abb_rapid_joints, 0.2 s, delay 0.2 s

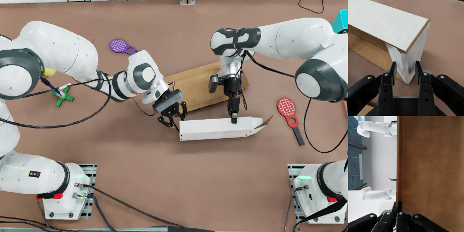R joints 33 48 -2 -96 38 64 -69, 220 -176 145, -100 3 -7, 7 0 -100, 4. L joints -6 34 -41 -126 -43 135 139, 218 36 80, -63 -47 -62, -56 83 -5, 36. Camera -65 22 1036, 33 4 -94, 1 -100 -4
T_ROB_R: MoveAbsJ [33.3,47.7,-1.7,-95.6,37.8,63.9,-69.4], vmax, fine, tool0;
T_ROB_R: g_MoveTo 4.1;
T_ROB_L: MoveAbsJ [-6.2,34.2,-41.4,-126.4,-43.4,134.9,138.9], vmax, fine, tool0;
T_ROB_L: g_MoveTo 36.0;

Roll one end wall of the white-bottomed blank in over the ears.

T_ROB_R: MoveAbsJ [35.3,47.6,-2.5,-96.6,36.6,69.7,-69.6], vmax, fine, tool0;
T_ROB_R: g_MoveTo 0.0;
T_ROB_L: MoveAbsJ [-13.2,39.8,-37.2,-114.5,-30.2,123.0,134.1], vmax, fine, tool0;
